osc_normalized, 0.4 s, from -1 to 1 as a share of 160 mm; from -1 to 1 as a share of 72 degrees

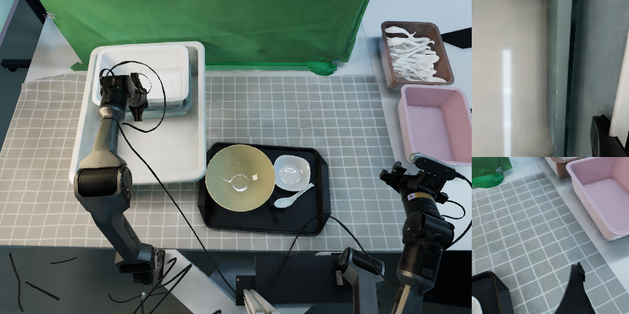R 218 -387 275, 74 -32 -59, -39 -92 0, 53. L 485 348 155, 41 6 -91, 91 8 41, 6. Camera -26 43 943, 38 0 -93, 2 -100 1

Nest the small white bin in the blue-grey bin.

[0.000, 0.000, 0.000, 0.000, 0.000, 0.000, -0.08, 0.000, -0.004, -0.118, 0.001, 0.027, 0.004, 1.00]
